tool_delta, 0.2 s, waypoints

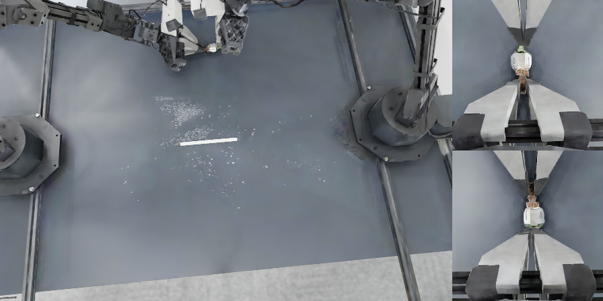R -19 788 549, -39 92 -4, -9 1 100, 0. L -81 811 545, 83 56 8, 9 1 -100, 5. Camera 828, -1 96 29, 100 1 0

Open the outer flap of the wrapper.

R500502500 L500500500500500500495
